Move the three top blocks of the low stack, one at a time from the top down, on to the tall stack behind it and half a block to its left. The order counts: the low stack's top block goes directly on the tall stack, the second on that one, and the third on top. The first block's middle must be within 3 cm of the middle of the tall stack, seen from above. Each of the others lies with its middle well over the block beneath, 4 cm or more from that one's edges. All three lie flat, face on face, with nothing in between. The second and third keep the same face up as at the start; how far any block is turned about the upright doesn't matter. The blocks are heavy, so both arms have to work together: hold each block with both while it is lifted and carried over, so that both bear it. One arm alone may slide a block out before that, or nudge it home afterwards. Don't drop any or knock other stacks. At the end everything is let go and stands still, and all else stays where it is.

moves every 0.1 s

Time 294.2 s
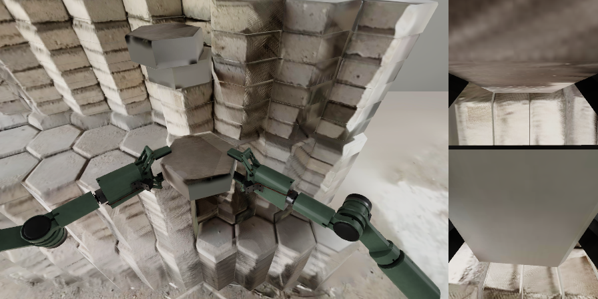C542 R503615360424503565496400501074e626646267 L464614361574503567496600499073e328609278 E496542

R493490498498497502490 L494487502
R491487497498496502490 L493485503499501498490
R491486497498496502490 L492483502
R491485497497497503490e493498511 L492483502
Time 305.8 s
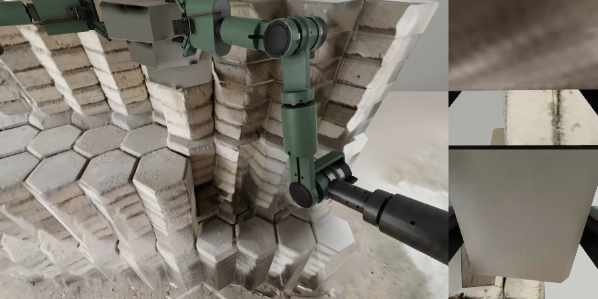C542 R467531401435505576495400503074e547597318 L434528423585503552494600504073e335562316 E496542

R497494500499500503490 L501494503497501496490
R496494499499499504490e502499502 L501494503497501497490
R496495500499499504490e502499502 L501495503496500497490
R497494500499500504490 L501494503496500497490
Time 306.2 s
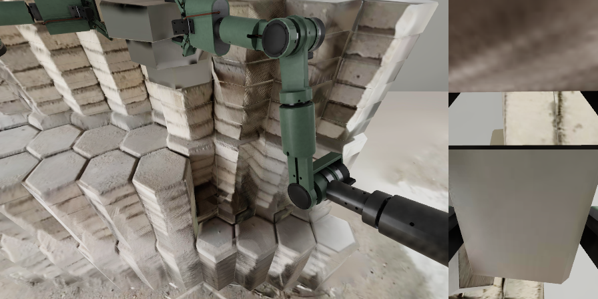C542 R467531401435505576495400503074e546597317 L434528425586503551494600503073e336561317 E496542

R497492500499500504490 L501495502497500497490
R497492499499499504490 L501494499498500497490
R497493498499499504490 L501494499497501497490
R498493499499500504490 L501495499497501497490
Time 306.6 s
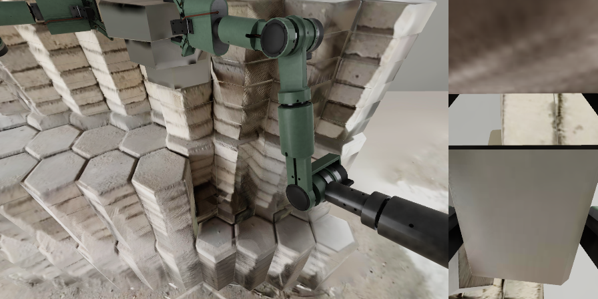C542 R466531401435505576495400503075e545597316 L434528426586503551495600503073e337561318 E496542

R498493499499500504490 L501494498498500497490
R498493499499499504490 L501494498497500497490
R498493499499499504490 L501494498497501497490
R498493498499500504490 L501494498497501497490
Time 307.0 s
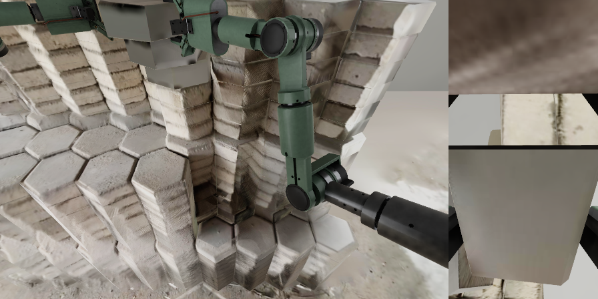C542 R466531401435505576495400502075e545597316 L434528426586503552495600503073e337562318 E496542

R499493499499500504490 L502495498497500498490
R498494499499499504490 L502494498498500498490
R498494499499499504490 L501494498498501497490
R498493498499500504490 L501494498497501497490
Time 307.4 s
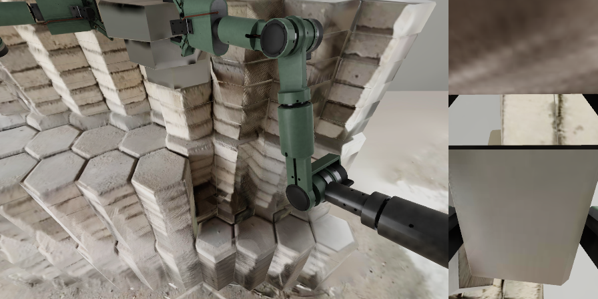C542 R466531401435505576495400502074e545597316 L434528426586503552495600503073e337562318 E496542

R499493499499500504490 L501494498497500497490
R499494499499499504490 L501494498498500497490
R498493499499499504490 L501495498498501498490
R498494498498500504490 L501495498497501498490
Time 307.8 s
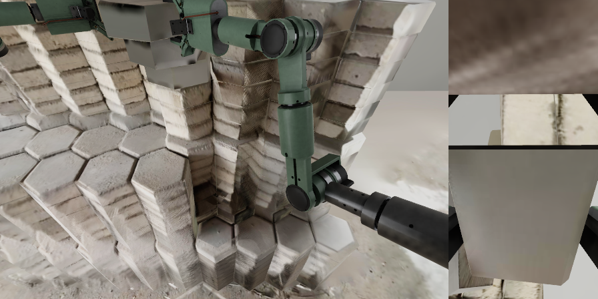C542 R466531401435505576495400502074e545597316 L434528426586503552495600503073e337562318 E496542

R498493498499500504490 L502494498497500497490
R498495499499499504490 L502494498498500497490
R499494499499499504490 L501494498498501497490
R499493499499500504490 L501494498497501497490
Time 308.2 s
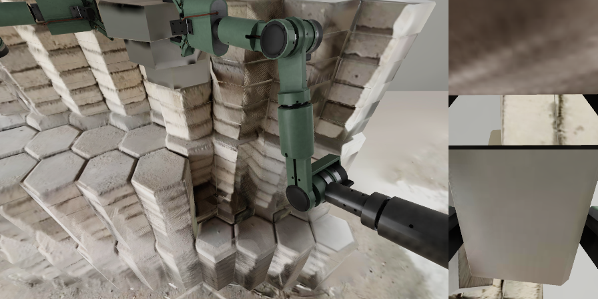C542 R466531401435505576495400502074e545597316 L434528426586503552495600503073e337562318 E496542

R498493499498500504490 L501494498497500498490
R498494499498500504490 L501494497497500498490
R498494499499499504490e503498504 L501494497498501497490
R498494499499499503490e504498504 L501494498498501497490
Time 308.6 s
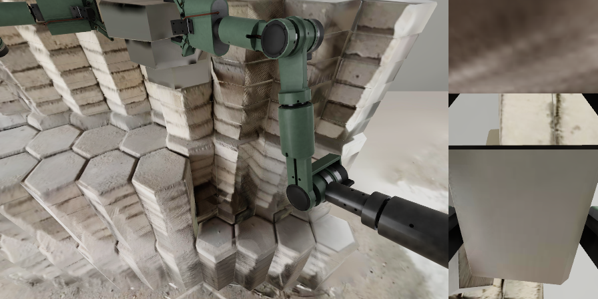C542 R466531401435505576495400502074e545597316 L434529426586503551495600501073e337562318 E496542

R497493499499500504490 L501494498
R497495499498500504490 L501494498
R498492499499499504490e503498504 L501494498
R497494499499499504490e504498504 L501494498
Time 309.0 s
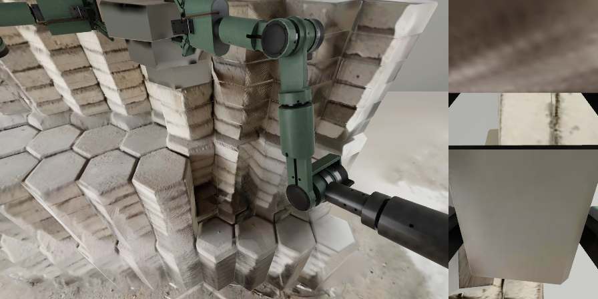C542 R467531401435505576495400502074e545597316 L434529426586503551496600501073e337562318 E496542

R497494499499499504490 L501494498
R497493499499500504490 L501493499
R497492499499500504490 L501494499
R498493499499499504490 L501494498
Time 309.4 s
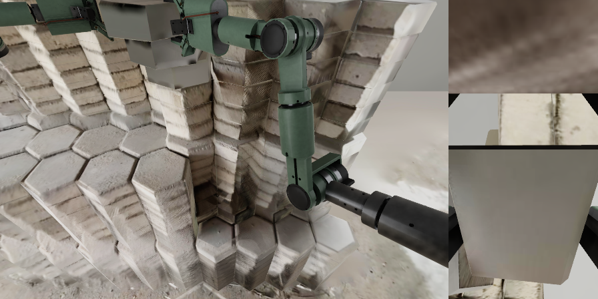C542 R466531401435505576495400502074e545597317 L434529426586503551495600501073e337562318 E496542

R498493498499499504490 L501494498
R498493499499500504490 L501493498
R498494499499500504490 L501493498
R498493499499499504490 L501494498
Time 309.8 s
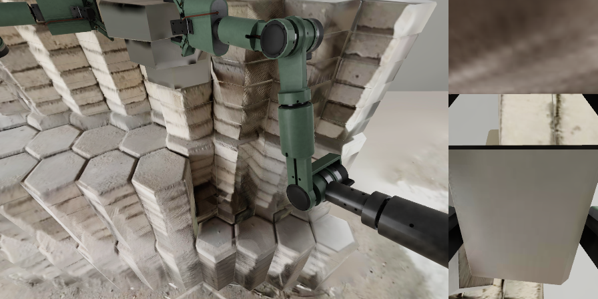C542 R466531401435505576495400502074e545597317 L434529426586503552495600501073e337562318 E496542

R498493499499499504490 L501494498
R497494499499500504490 L501494498
R498493499499500504490 L501494498
R498493499499499504490 L501494498
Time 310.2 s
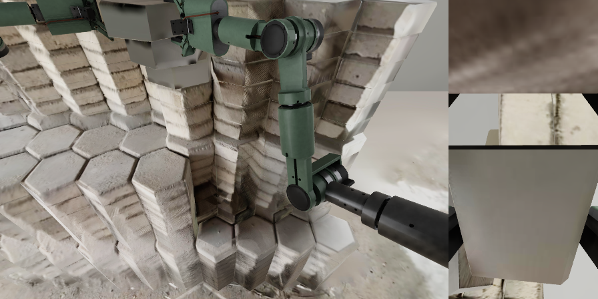C542 R466531401435505576495400502074e545597317 L434529426586503551495600501073e337562318 E496542

R498493499499499504490 L501494498
R498493499499500504490 L501494498
R498493499499500504490 L501494498
R498493499499499504490 L501494498
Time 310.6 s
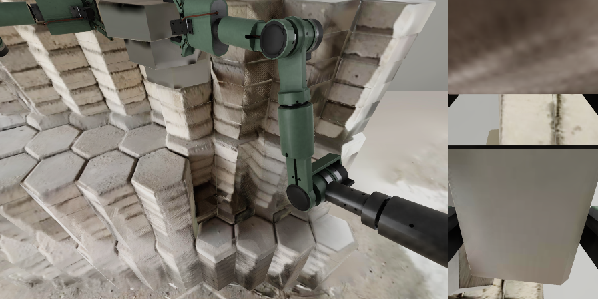C542 R466531401435505576495400502074e545597316 L434529426586503552495600502073e337562318 E496542

R498494498499499504490 L501494498 B500500505
R499494499499500504490 L501494498 B500500505
R498494499498500503490 L501494498
R498493499498500503490 L502494498
